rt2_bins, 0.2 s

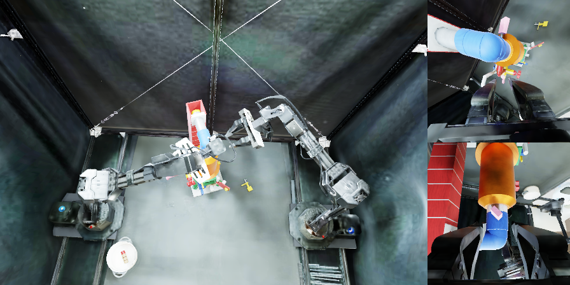R 232 -70 364, -24 72 -65, -95 -32 0, 35. L 155 61 353, 44 -3 -90, -75 -56 -35, 26. Camera -207 7 1226, 44 -2 -90, 4 -100 4

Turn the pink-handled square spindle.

0 128 128 128 128 128 128 114 128 128 128 128 128 128 147
